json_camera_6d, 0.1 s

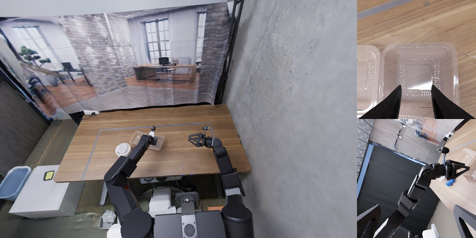R 77 129 1028, -98 -18 11, 5 33 94, 98. L -199 172 1260, 15 17 97, 96 22 -19, 40. Camera 1156, -1 -66 -75
{"right": {"position": [0.077, 0.129, 1.028], "rotation": [0.206, -0.929, 0.309, 0.050, 0.326, 0.944], "gripper": 0.098}, "left": {"position": [-0.199, 0.172, 1.260], "rotation": [0.242, -0.961, 0.133, 0.958, 0.216, -0.187], "gripper": 0.040}}

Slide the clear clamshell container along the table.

{"right": {"position": [0.077, 0.129, 1.028], "rotation": [0.205, -0.928, 0.309, 0.050, 0.326, 0.944], "gripper": 0.100}, "left": {"position": [-0.198, 0.201, 1.295], "rotation": [0.249, -0.957, 0.146, 0.956, 0.219, -0.194], "gripper": 0.040}}
